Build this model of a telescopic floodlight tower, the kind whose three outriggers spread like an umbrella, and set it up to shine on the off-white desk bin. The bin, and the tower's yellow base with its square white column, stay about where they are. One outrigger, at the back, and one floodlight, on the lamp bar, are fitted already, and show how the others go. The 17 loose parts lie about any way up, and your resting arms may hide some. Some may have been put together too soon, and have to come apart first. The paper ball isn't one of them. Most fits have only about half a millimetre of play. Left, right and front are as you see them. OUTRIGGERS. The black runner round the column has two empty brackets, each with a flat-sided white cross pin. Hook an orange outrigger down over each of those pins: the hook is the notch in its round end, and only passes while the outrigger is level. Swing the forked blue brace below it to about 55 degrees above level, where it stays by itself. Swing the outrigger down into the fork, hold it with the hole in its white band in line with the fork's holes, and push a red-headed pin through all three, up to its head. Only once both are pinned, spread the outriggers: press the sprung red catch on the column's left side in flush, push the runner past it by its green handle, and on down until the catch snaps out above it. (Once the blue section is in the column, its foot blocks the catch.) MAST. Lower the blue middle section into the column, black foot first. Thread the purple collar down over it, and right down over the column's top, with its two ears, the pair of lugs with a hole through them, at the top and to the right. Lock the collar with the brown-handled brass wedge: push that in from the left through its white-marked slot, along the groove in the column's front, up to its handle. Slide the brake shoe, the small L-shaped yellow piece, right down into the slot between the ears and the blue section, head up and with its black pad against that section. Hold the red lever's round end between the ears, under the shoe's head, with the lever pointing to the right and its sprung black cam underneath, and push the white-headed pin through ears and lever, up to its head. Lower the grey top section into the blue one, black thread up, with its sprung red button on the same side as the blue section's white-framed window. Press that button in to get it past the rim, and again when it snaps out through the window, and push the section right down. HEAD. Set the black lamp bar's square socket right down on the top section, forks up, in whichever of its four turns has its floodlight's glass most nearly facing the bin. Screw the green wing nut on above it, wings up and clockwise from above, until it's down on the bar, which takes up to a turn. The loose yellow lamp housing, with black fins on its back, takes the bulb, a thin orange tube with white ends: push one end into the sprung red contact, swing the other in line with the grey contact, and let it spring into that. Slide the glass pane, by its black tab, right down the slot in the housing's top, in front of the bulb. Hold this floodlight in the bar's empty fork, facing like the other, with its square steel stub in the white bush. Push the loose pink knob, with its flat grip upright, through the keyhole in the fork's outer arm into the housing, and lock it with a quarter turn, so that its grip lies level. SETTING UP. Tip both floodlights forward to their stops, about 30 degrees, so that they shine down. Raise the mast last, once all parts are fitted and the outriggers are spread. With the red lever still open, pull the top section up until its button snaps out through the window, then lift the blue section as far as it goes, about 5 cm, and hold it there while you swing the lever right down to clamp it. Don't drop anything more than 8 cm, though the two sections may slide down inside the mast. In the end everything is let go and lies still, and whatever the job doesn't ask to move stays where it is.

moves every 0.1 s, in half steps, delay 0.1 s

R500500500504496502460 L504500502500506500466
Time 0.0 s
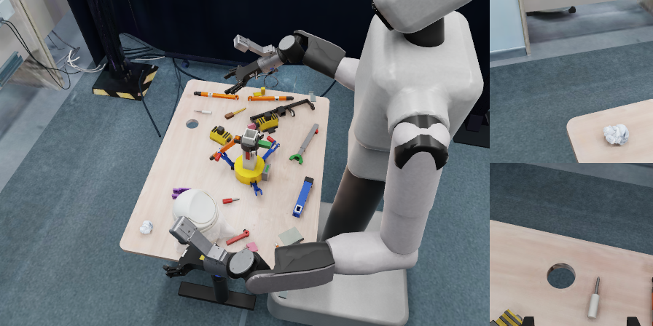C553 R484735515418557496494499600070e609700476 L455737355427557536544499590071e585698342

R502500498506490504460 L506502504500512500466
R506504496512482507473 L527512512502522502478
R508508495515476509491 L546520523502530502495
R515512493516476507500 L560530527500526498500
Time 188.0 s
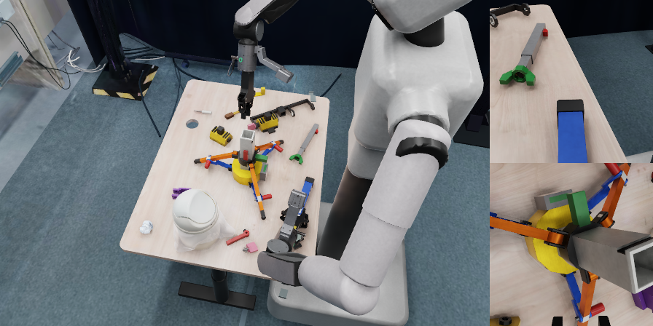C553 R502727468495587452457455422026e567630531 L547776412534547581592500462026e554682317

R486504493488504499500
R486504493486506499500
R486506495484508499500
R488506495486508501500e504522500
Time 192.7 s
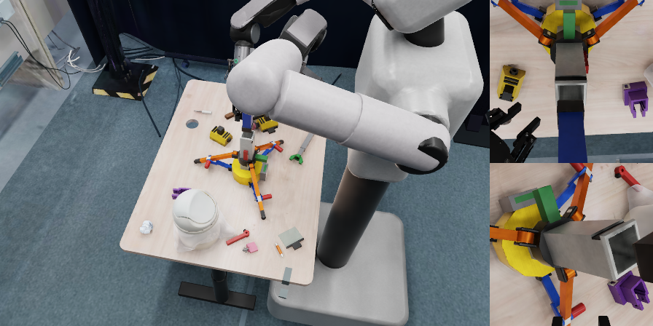C553 R498728465492580440452445432026e566634530 L504691450453588512478502403026e510603369

L496512498498502506490
L498514498
L502510498
L502506498e508488507
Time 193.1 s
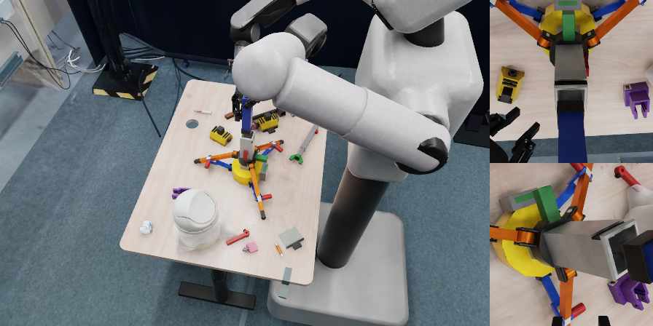C553 R498728465492580440452445432026e566634530 L503693449451586512477500403026e512599372

L502504498e508488507
hold
hold
L502504498
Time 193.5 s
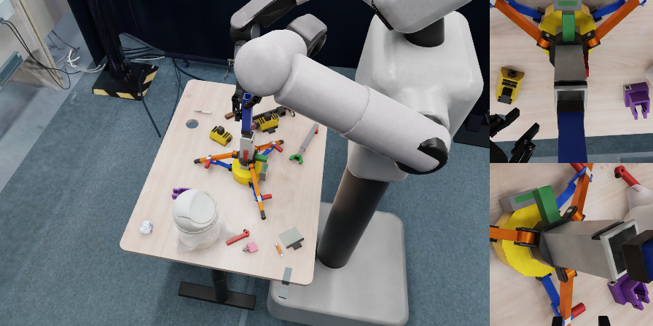C553 R498728465492580440452445432026e566634530 L503693449451586512477500403026e513598372

L502504498
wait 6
L502506500
L502512500500500498490
L502510500
L500508500e508486507
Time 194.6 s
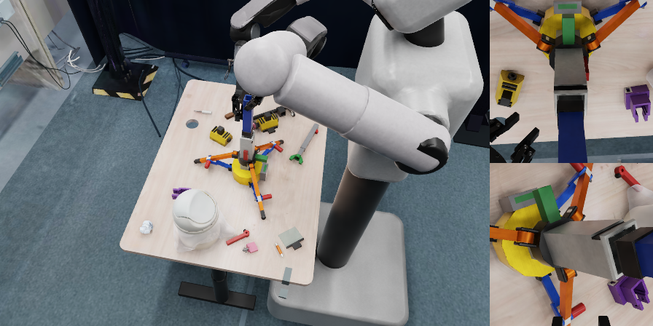C553 R498728465492580440452445432026e566634530 L504695449452587512477500403026e513598373

L498508500e509484509
L496506500
L498506500
L498510500
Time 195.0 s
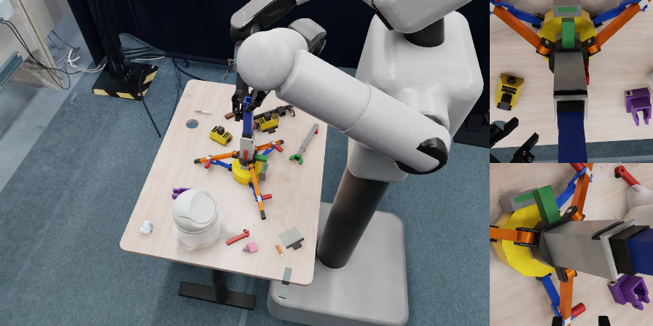C553 R498728465492580440452445432026e566634530 L504696449452587512477500403026e514597374

L498514500
L500510502
L500510502
L500512502
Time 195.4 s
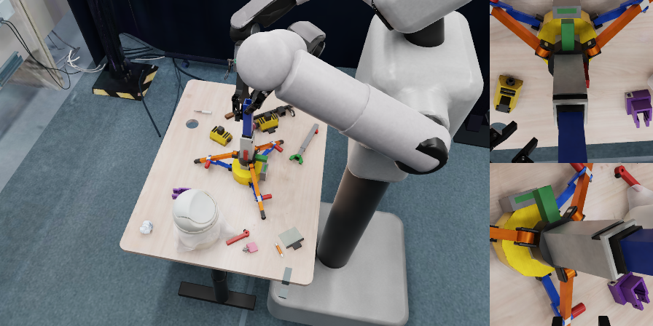C553 R498728465492580440452445432026e566634530 L504699449452587512477500403026e513598375

L500512500
L500512500
L500514502
L500514502
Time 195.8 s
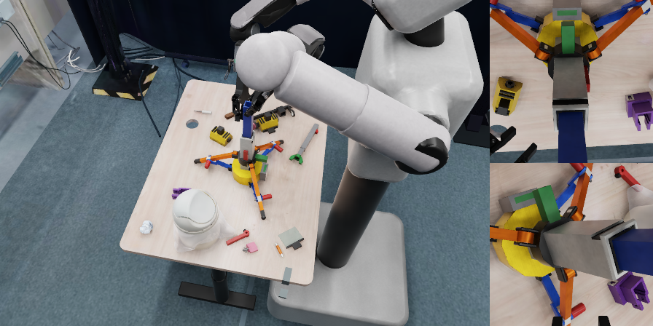C553 R498728465492580440452445432026e566634530 L503701449452587512477500403026e513600376

L500514502
L500514500
L500512500
L500514502
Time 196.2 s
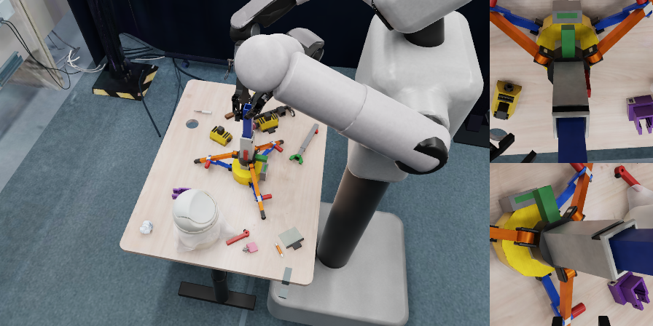C553 R498728465492580440452445432026e566634530 L503704449452587512477500403026e513601377

L500516502
L500514502
L500512500
L500514500
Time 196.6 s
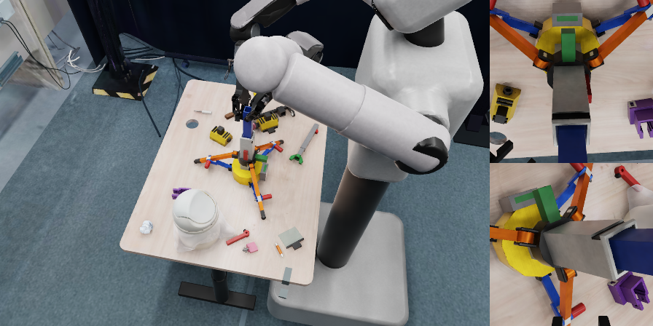C553 R498728465492580440452445432026e566634530 L503706449452587512477500403026e512603378

L500512502e492520497
L500514502e492522497
L500514500
L500512500
